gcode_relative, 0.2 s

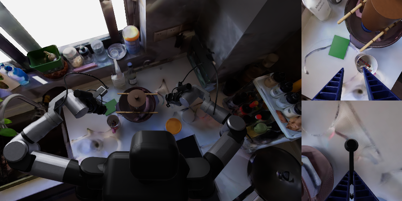R 447 -144 85, 25 32 -91, -20 -90 -38, 8. L 358 245 242, 27 -27 -92, -60 -80 6, 40. Camera 31 -7 1263, 34 -1 -94, 0 -100 2

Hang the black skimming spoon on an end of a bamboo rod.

T1 G91 G1 X-16.0 Y2.6 Z4.1 A5.1 B9.0 C-8.0 S0.0
T2 G91 G1 X0.0 Y0.0 Z0.0 A0.0 B0.0 C0.0 S40.5
